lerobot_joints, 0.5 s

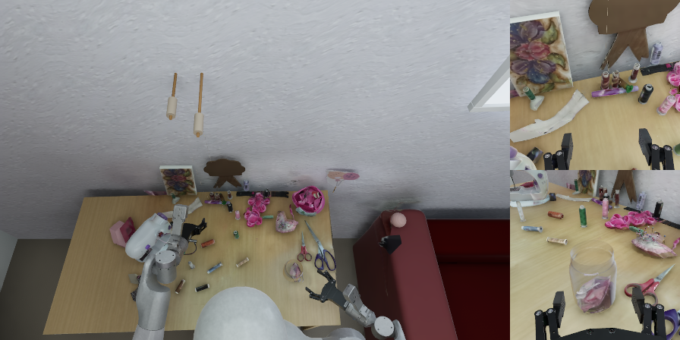R joints -51 33 14 -99 30 -29 53, 233 -236 97, 64 74 -19, 76 -65 0, 71. L joints 7 20 4 -125 -30 60 10, 457 202 184, 79 -17 -60, -19 -98 2, 71. Camera 43 -19 1314, 48 -1 -88, -5 -100 -1
{"right_j1.pos": -51.2, "right_j2.pos": 32.7, "right_j3.pos": 14.1, "right_j4.pos": -99.0, "right_j5.pos": 29.9, "right_j6.pos": -28.9, "right_j7.pos": 52.5, "right_grip.pos": 100, "left_j1.pos": 6.7, "left_j2.pos": 20.4, "left_j3.pos": 4.4, "left_j4.pos": -125.0, "left_j5.pos": -30.2, "left_j6.pos": 60.5, "left_j7.pos": 10.3, "left_grip.pos": 100}

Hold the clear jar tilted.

{"right_j1.pos": -43.8, "right_j2.pos": 29.7, "right_j3.pos": 8.2, "right_j4.pos": -93.3, "right_j5.pos": 30.6, "right_j6.pos": -33.6, "right_j7.pos": 54.1, "right_grip.pos": 100, "left_j1.pos": 6.7, "left_j2.pos": 20.4, "left_j3.pos": 4.4, "left_j4.pos": -125.0, "left_j5.pos": -30.2, "left_j6.pos": 60.5, "left_j7.pos": 10.3, "left_grip.pos": 100}
